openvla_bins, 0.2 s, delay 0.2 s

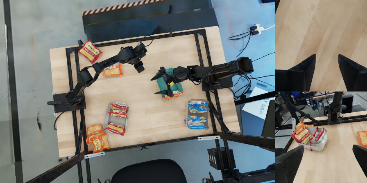R 98 -29 1214, -88 34 32, -24 -92 32, 79. L -2 -200 1406, 25 0 97, 51 85 -13, 35. Camera 1448, 0 -15 -99

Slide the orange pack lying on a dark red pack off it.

128 128 128 128 128 128 255 86 129 128 126 119 142 112
